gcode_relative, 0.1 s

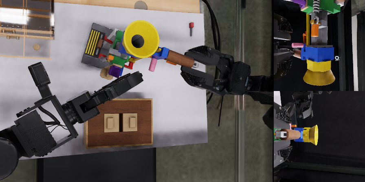R 381 -98 338, 27 96 3, 96 -27 6, 24. L 346 26 308, 49 -87 2, -4 0 100, 28. Camera 292 202 876, 4 -30 -95, -1 -95 30

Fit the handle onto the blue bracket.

T1 G91 G1 X0.1 Y0.8 Z0.3 A0.0 B0.0 C0.0 S21.2
T2 G91 G1 X0.0 Y0.0 Z0.0 A0.0 B0.0 C0.0 S27.4
